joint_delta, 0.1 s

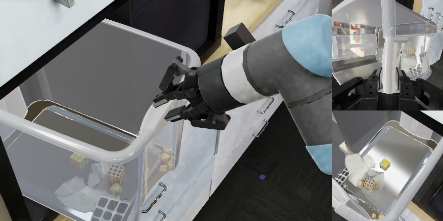R joints -198 -90 116 -159 -74 73, 620 13 281, 70 6 -71, -71 -7 -70, 24. Camera 326 479 855, 37 -58 -73, -84 -54 0

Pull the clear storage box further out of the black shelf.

R498491502507501499541
